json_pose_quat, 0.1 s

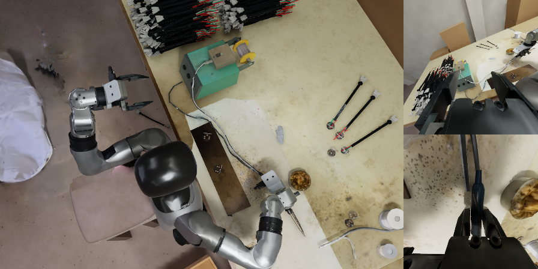R 306 -147 14, 18 4 -98, 97 13 18, 18. L 20 239 331, 95 -9 -29, -19 -93 -32, 59. Camera 14 -166 1153, 11 27 -96, 93 -38 0
{"right": {"position": [0.306, -0.147, 0.014], "rotation": [0.053, 0.655, 0.750, 0.074], "gripper": 0.018}, "left": {"position": [0.020, 0.239, 0.331], "rotation": [0.073, -0.784, 0.174, -0.591], "gripper": 0.059}}

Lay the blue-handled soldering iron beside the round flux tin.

{"right": {"position": [0.311, -0.153, 0.015], "rotation": [0.063, 0.662, 0.743, 0.075], "gripper": 0.000}, "left": {"position": [0.020, 0.238, 0.331], "gripper": 0.060}}
